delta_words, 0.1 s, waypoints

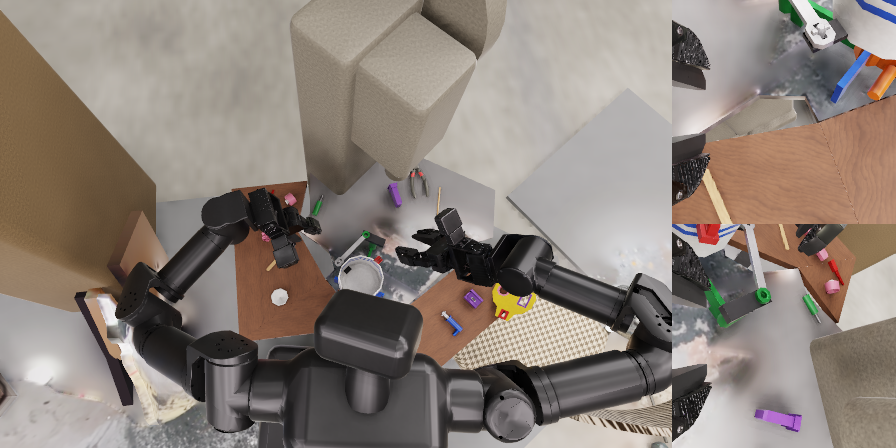R 198 1159 345, -54 73 43, 76 20 62, 50. L -73 1220 382, 35 94 4, -89 34 -31, 38. Camera 1302, 1 95 32, 100 -1 0

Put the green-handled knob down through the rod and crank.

R right 31 down 6 near 30 tipaway 6 ccw 15 tipleft 2 open 5 L right 7 down 8 away 35 tipaway 7 cw 13 tipleft 7 close 2
